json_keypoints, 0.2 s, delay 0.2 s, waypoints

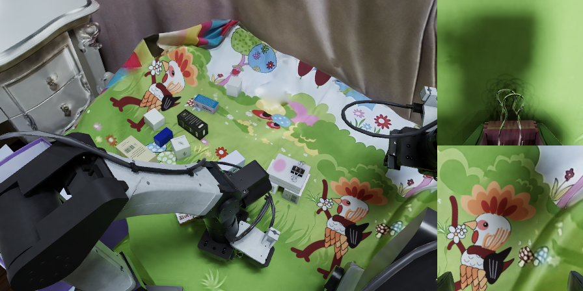R 223 -320 198, 33 -6 -94, -20 -98 -1, 71. L 120 1 16, -6 -15 -99, -92 39 0, 32. Camera -118 17 698, 60 2 -80, 4 -100 0
{"right": {"points": [183.5, -312.2, 311.3, 232.0, -274.8, 198.5, 214.0, -364.3, 197.9]}, "left": {"points": [127.6, 19.0, 134.1, 96.1, 11.4, 15.7, 143.6, -8.7, 15.6]}}

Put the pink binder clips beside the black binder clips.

{"right": {"points": [182.9, -312.3, 310.9, 231.6, -274.7, 198.2, 214.1, -364.0, 197.7]}, "left": {"points": [127.6, 19.8, 136.0, 98.2, 10.5, 17.6, 141.6, -7.8, 17.7]}}
